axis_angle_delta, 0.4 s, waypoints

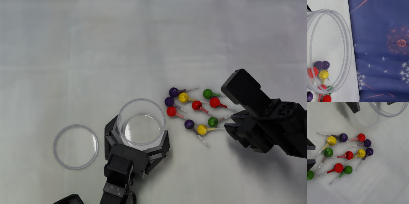R 333 -170 90, 28 30 -91, 74 -68 0, 16. L 358 18 51, 91 -37 -18, -37 -93 0, 99. Camera 157 8 862, 29 -1 -96, -5 -100 0

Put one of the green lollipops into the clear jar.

right position: 5.8 -2.6 -2.1; rotation: -0.46 0.20 0.86 27.5; gripper: 1.5
left gripper: 7.9
